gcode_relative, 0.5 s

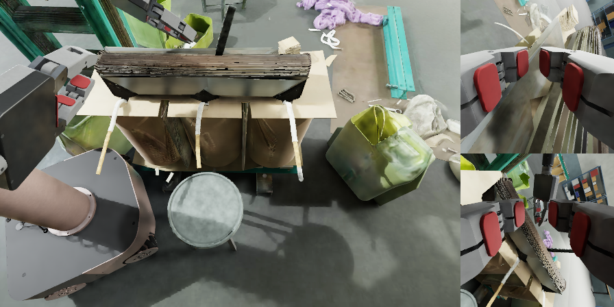R 385 -17 827, 41 84 -35, 57 6 82, 40. L 671 224 628, 70 -45 -56, 5 -74 67, 23. Camera 502 -482 1174, 16 42 -89, 90 -42 -3

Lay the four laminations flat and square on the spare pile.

T1 G91 G1 X0.0 Y0.0 Z0.0 A0.0 B0.0 C0.0 S40.8
T2 G91 G1 X-21.9 Y-17.0 Z-6.6 A4.2 B8.2 C9.1 S24.1
